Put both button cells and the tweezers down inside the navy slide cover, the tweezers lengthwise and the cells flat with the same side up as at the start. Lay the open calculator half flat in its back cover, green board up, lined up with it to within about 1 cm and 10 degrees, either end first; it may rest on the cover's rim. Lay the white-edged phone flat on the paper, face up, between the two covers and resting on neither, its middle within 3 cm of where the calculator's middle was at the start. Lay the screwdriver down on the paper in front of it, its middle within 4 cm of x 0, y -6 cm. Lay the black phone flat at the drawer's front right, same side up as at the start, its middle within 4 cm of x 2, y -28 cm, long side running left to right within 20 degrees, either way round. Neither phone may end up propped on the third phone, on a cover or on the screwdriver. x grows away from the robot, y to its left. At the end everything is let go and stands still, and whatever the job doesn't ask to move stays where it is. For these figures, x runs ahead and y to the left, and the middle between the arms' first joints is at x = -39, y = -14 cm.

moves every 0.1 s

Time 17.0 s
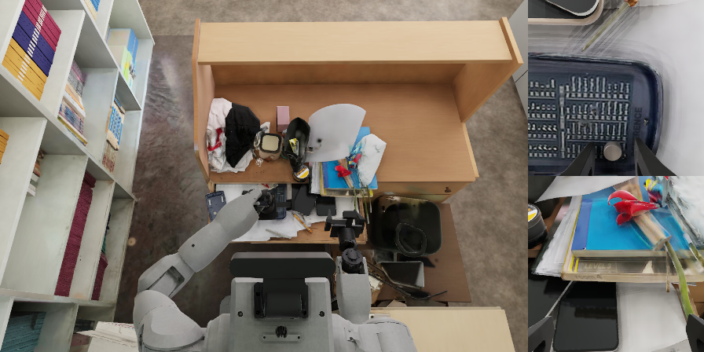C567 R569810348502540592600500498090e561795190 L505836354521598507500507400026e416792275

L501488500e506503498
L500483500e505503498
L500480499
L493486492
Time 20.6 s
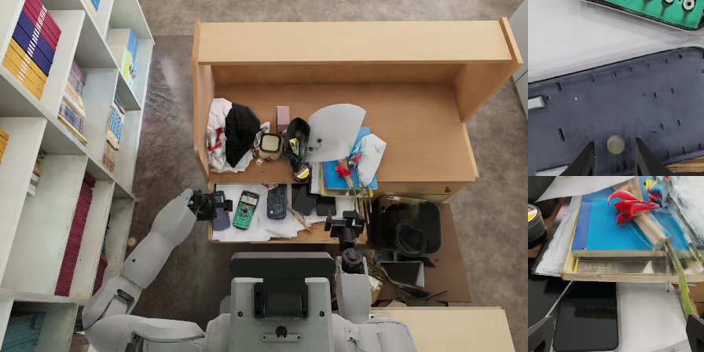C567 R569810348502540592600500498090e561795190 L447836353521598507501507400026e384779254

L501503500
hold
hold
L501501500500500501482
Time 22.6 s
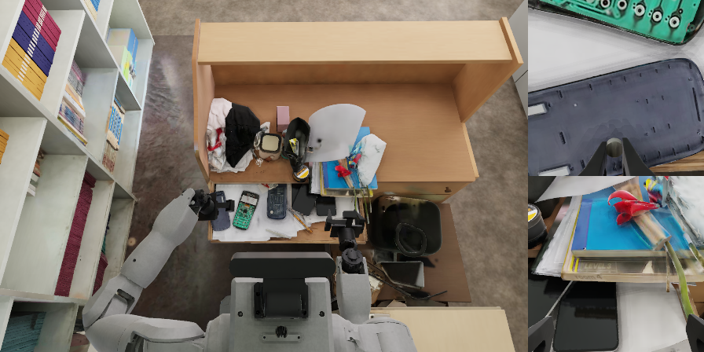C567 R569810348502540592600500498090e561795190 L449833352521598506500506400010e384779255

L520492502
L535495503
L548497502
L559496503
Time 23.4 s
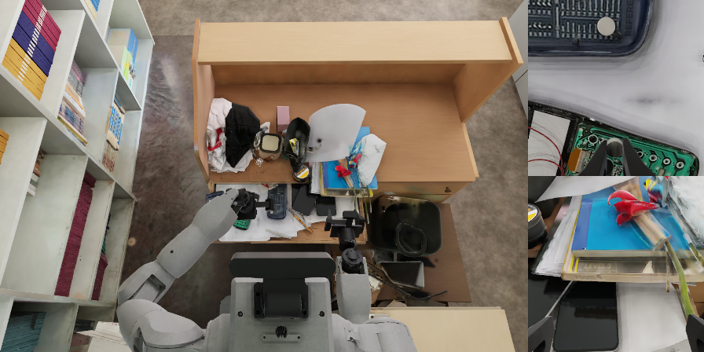C567 R569810348502540592600500498090e561795190 L488832353520598507500507400010e405789269

L560496505
L552496505
L545496504
L535498504e532509506
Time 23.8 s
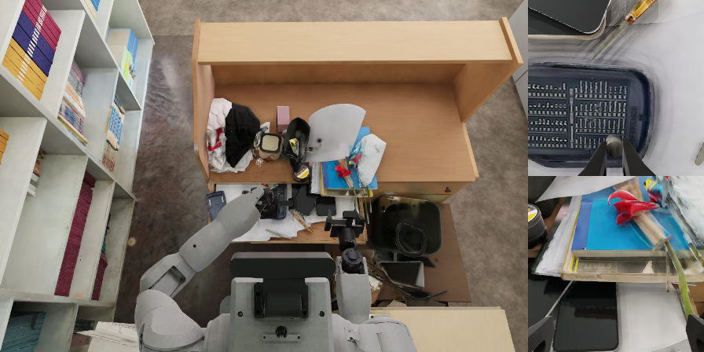C567 R569810348502540592600500498090e561795190 L508831354520598507500507400010e419792276

L527500503e529509501
L518505501
L510510497
L502512498
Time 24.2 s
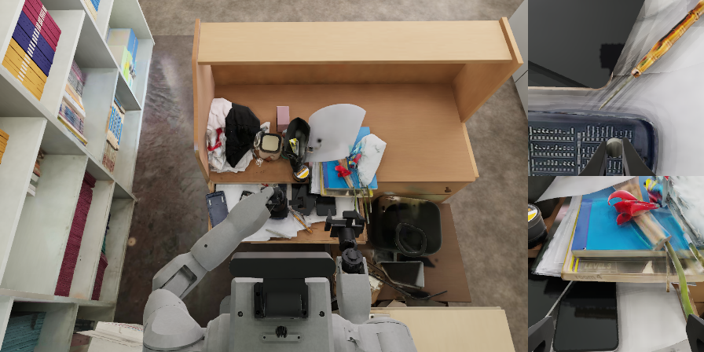C567 R569810348502540592600500498090e561795190 L515832355521597507501507400010e427795276

L498512499e509507488
L498509499e510507488
L501508497
L503506496
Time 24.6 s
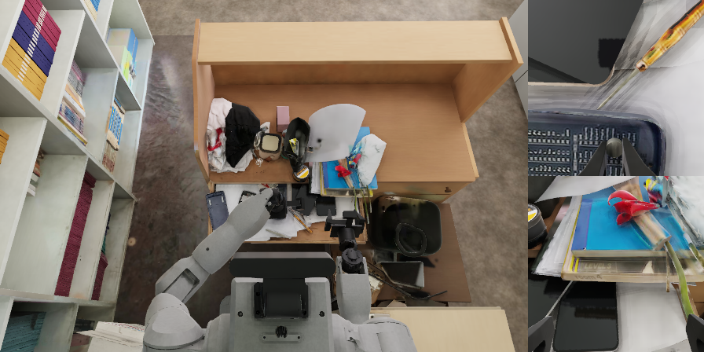C567 R569810348502540592600500498090e561795190 L514836355520598508501508400010e429797273

L500504499
L499503499e505503493
L499502499e505503494
L501502498
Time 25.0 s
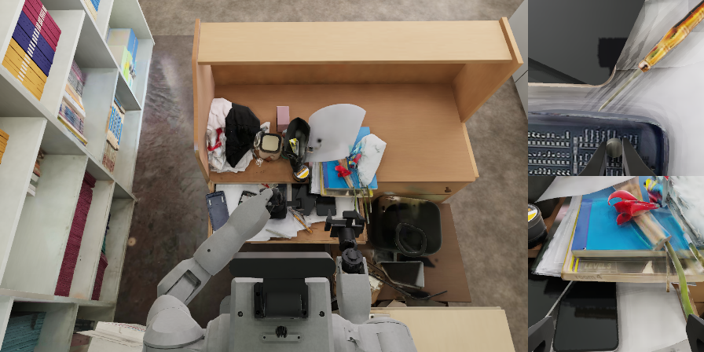C567 R569810348502540592600500498090e561795190 L514836355520598508501508400010e431797271

L500501498
hold
hold
R504500497 L499501499500500500517
R508499494498500500500 L499501499500500500517
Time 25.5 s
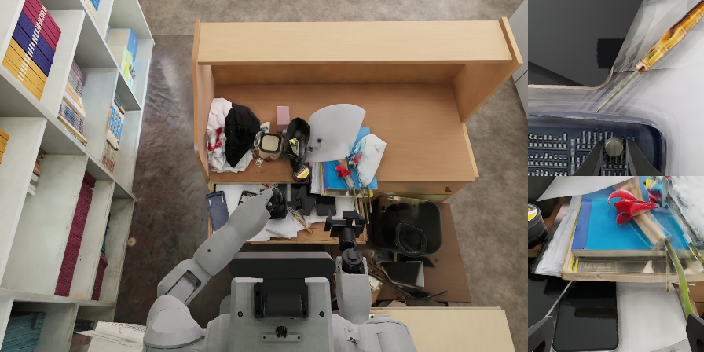C567 R570810348502540592600500498090e562795189 L514837355520598508501507400020e431797271

R517499486496499500500 L500498500500500500512
R524498480495499500500 L500495500
R529498476494499499500 L500491501e506502497
R528499474493499499500 L500488501e506502497
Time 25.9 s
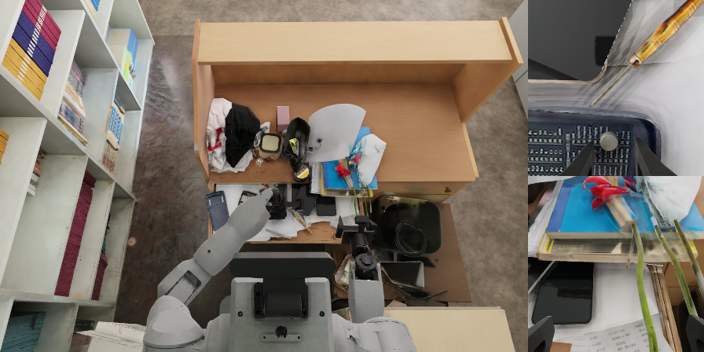C567 R580809340501546589600500499090e567792184 L513835355519598507501507400027e431798271

R525498477494499500500 L502484501501505499500
R523498479494499500500 L503482498501510498500
R515500485496499500500e516492490 L496486489502513498500
R509499491498499500500 L490488482502514499500
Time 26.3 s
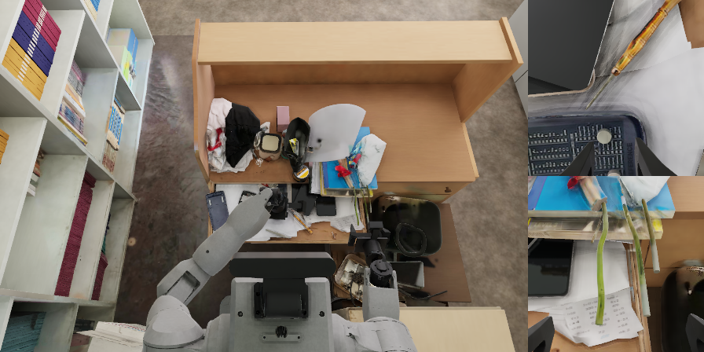C567 R588809333500552585600500500090e573789180 L514829352524597505487508401027e429797270

R503500495 L483498470501515500500
R501499498 L482505461501515499500
L484506462500513499500e460491487
L486506468500510500500e461488495
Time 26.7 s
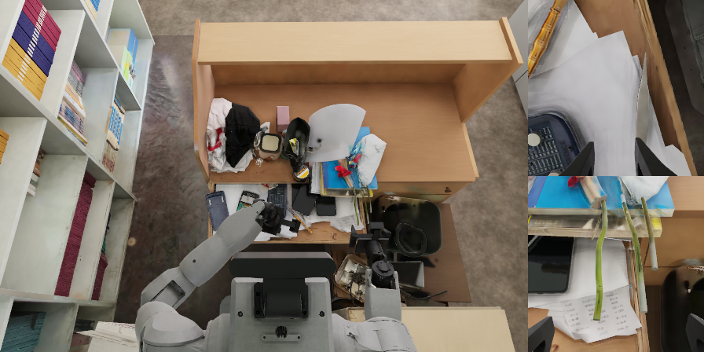C567 R588808333500553585600500501090e574788179 L510831335526597498467508406027e418796265

L486501485501506501500
L489496499503503500500
L496497500
L501498500e494496505
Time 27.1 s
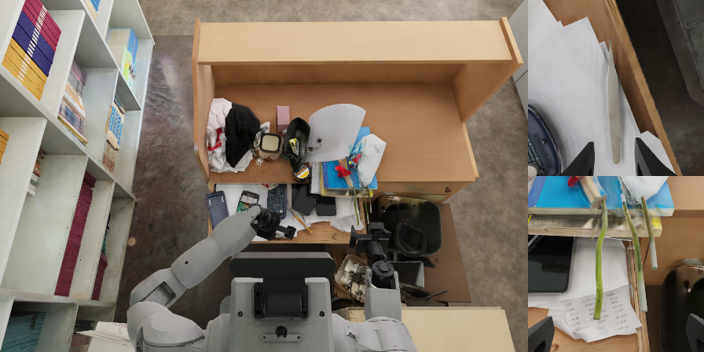C567 R589808333499553585600500501090e574788179 L507831333525597499462509408027e411793264

L501499502e495496506
L499498503
L497498505
L498498504
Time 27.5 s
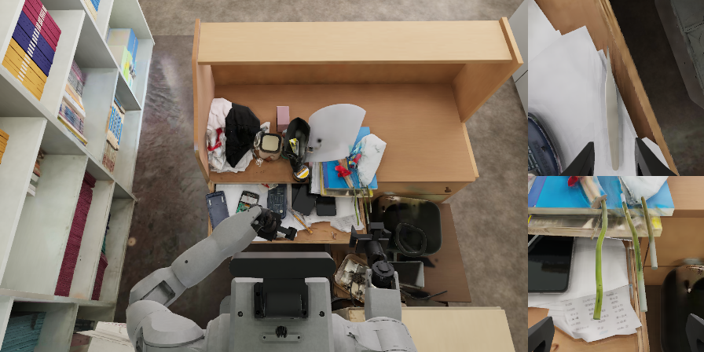C567 R589808333499553585600500501090e574788179 L507831333526597499461509408027e410793265

L499499502
hold
hold
hold
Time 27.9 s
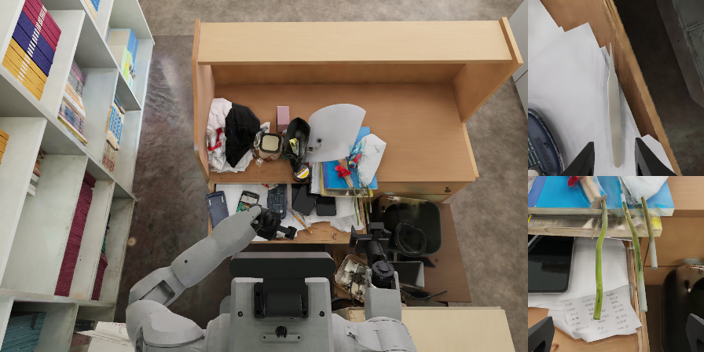C567 R589808333499553585600500501090e574788179 L507830333526597499462509408027e410793265

hold
L500507501500498500500
L500514502500497500500
L501516500500497500500
L500516498499497500500e498499500
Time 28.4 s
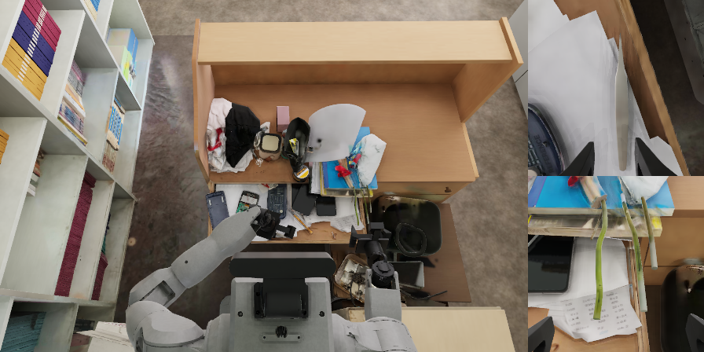C567 R589808333499553585600500501090e574788179 L506833335526597502465511407027e410793265

L501511498e497498502
L500509498
L498508502
L498508501
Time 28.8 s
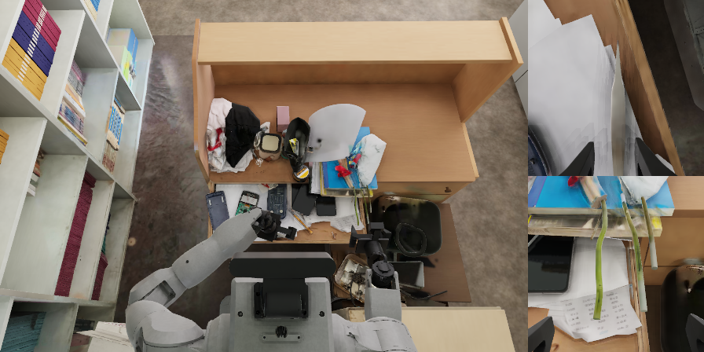C567 R589808333499553585600500501090e574788179 L507837334526596501467511406027e410793265

L499508499
L500507499
L501505498
L501504497
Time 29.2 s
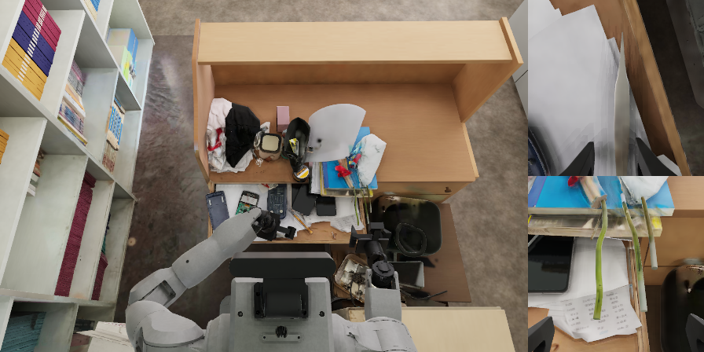C567 R589808333499553585600500501090e574788179 L507838335526597502467511406027e410793264

L501503497
L501503497e498499502
L501502498e499499502
L500502498
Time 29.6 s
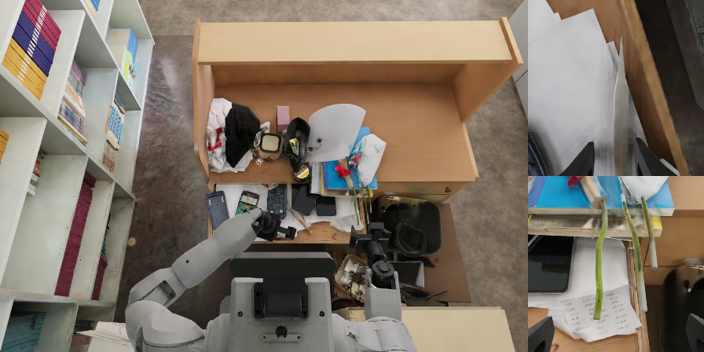C567 R589808333499553585600500501090e574788179 L507839335527596502467511406027e410793264

L500502499
hold
L500501499499499500474
L500501499499499500474
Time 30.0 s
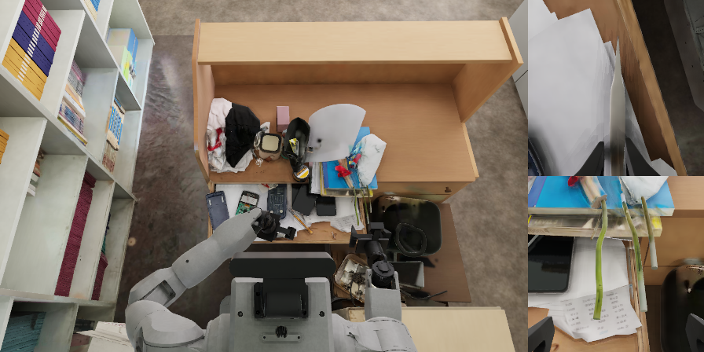C567 R589808333499553585600500501090e574788179 L507839335527596502467511406011e410793265

L500501500500500500487
L500501500500500501493
L500501499500500501493
L500501499500500500493
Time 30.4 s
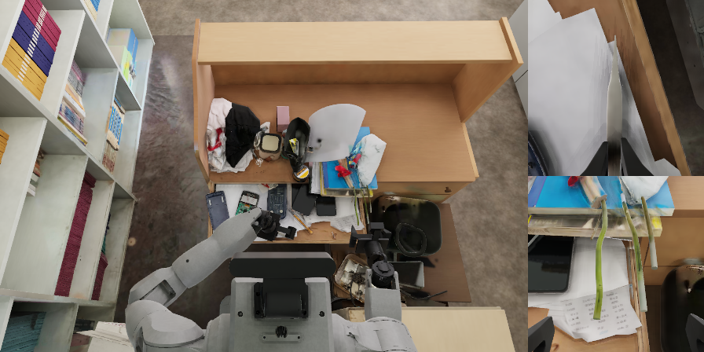C567 R589808333499553585600500501090e574788179 L507839335526596502467511406009e410793265

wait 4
L500498499
L500495499
L500491500
L500488500
L500484501500508501493
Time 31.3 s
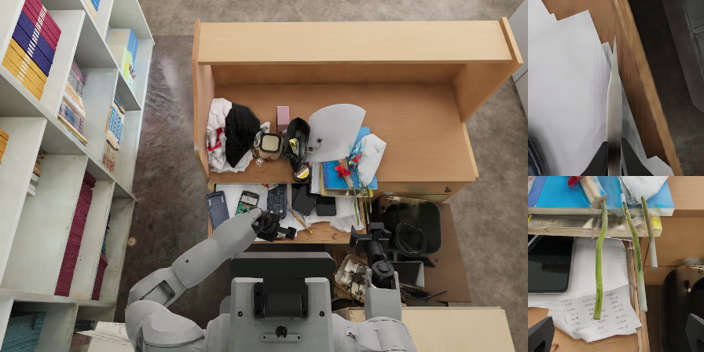C567 R589808333499553585600500501090e574788179 L507838333525597500465509407009e410792266

L500482502500515501493
L500478509501523501493
L500476512501528501493e491477544
L501479523501529502493e495473552
